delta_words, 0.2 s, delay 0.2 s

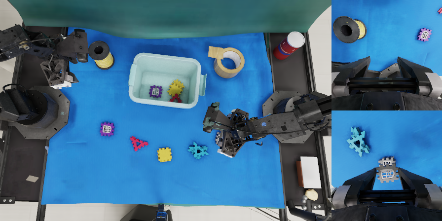R 220 738 74, -13 99 2, 39 3 92, 45. L -274 634 265, 20 98 3, 15 0 -99, 60. Camera 819, 2 98 21, 100 -2 0

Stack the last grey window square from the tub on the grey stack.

R right 6 down 48 near 4 tipaway 1 cw 1 tipright 1 close 7 L tipaway 0 open 1
